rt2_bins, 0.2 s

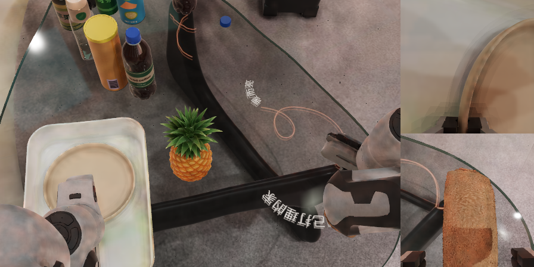R 444 -396 104, 10 -10 -99, -70 -72 0, 76. L 491 161 25, 34 -3 -94, 93 -9 34, 8. Camera 160 3 1001, 45 -10 -89, -21 -98 0

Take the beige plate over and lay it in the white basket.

0 130 124 112 128 128 128 1 127 128 140 128 128 127 179
